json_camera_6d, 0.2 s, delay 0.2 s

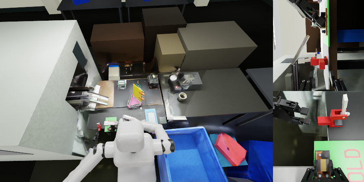R -278 404 1292, -65 44 62, -6 -84 53, 26. L -410 457 1264, 19 -83 52, 2 53 85, 40. Camera 1330, -2 -53 -85
{"right": {"position": [-0.278, 0.404, 1.292], "rotation": [-0.757, -0.309, -0.576, -0.063, -0.843, 0.534], "gripper": 0.026}, "left": {"position": [-0.410, 0.457, 1.264], "rotation": [0.982, 0.152, -0.114, 0.016, 0.533, 0.846], "gripper": 0.040}}

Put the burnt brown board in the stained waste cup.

{"right": {"position": [-0.279, 0.402, 1.289], "rotation": [-0.755, -0.309, -0.578, -0.063, -0.844, 0.533], "gripper": 0.000}, "left": {"position": [-0.410, 0.457, 1.264], "rotation": [0.982, 0.151, -0.114, 0.016, 0.533, 0.846], "gripper": 0.040}}
